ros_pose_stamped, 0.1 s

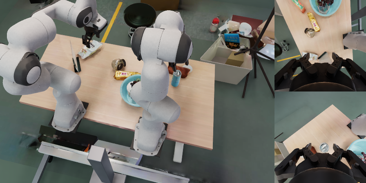R 365 -330 169, -32 -34 -88, -77 63 4, 85. L 311 187 291, 0 4 -100, -97 23 1, 85. Camera -536 -319 1303, 50 14 -85, 28 -96 0
right_pose: {position: {x: 0.3650, y: -0.3298, z: 0.1694}, orientation: {x: 0.419, y: -0.875, z: 0.086, w: 0.227}}
right_gripper: {position: 0.0849}
left_pose: {position: {x: 0.3113, y: 0.1866, z: 0.2906}, orientation: {x: -0.618, y: 0.786, z: 0.019, w: 0.012}}
left_gripper: {position: 0.0849}

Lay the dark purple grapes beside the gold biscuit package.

right_pose: {position: {x: 0.3611, y: -0.3476, z: 0.1782}, orientation: {x: 0.413, y: -0.888, z: 0.046, w: 0.197}}
right_gripper: {position: 0.0850}
left_pose: {position: {x: 0.3037, y: 0.1613, z: 0.2839}, orientation: {x: -0.585, y: 0.811, z: 0.023, w: 0.014}}
